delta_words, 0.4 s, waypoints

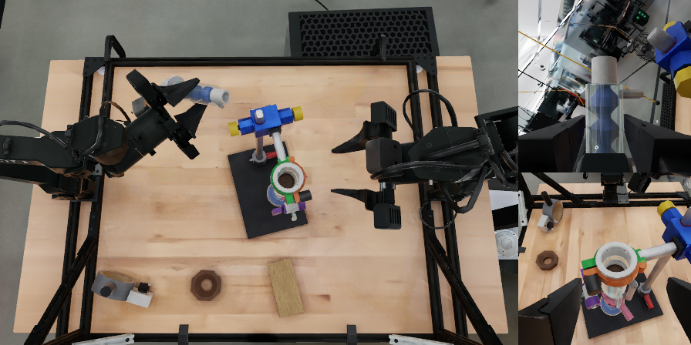R 122 553 123, -78 63 5, 3 -4 100, 58. L -109 588 272, 74 6 67, 31 85 -42, 36. Camera 949, -1 98 21, 100 1 0

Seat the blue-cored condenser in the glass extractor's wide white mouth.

R right 0 open 1 L right 47 up 51 near 47 tipnear 14 cw 11 tipright 20 close 36
